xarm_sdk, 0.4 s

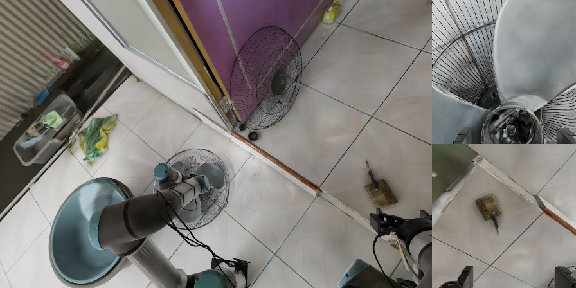R 263 -228 590, 49 1 -87, -1 100 1, 88. L 420 589 73, 0 0 -100, -50 86 0, 87. Camera 152 -11 1350, 35 32 -88, 10 -95 -31
right.set_servo_cartesian([262.5, -228.3, 589.9, 179.5, 29.2, -179.5])
right.set_gripper_position(850)
left.set_servo_cartesian([419.7, 588.9, 72.6, -180.0, 0.2, -149.7])
left.set_gripper_position(848)

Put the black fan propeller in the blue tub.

left.set_servo_cartesian([419.8, 588.9, 66.7, -180.0, 0.2, -149.7])
left.set_gripper_position(849)
